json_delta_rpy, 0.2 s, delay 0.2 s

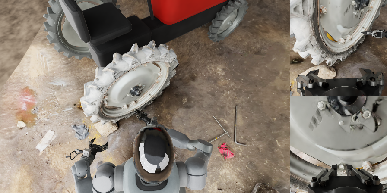R 573 94 281, 73 64 -25, 55 -76 -35, 19. L 291 335 380, 77 -22 -60, -25 -97 3, 97. Camera -99 35 1645, 51 -2 -86, -2 -100 1

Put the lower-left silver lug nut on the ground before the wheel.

{"right": {"position": {"x": -9.2, "y": 2.2, "z": -17.5}, "rotation": {"roll": -4.0, "pitch": 1.5, "yaw": 2.5}, "grip": 0.00}}
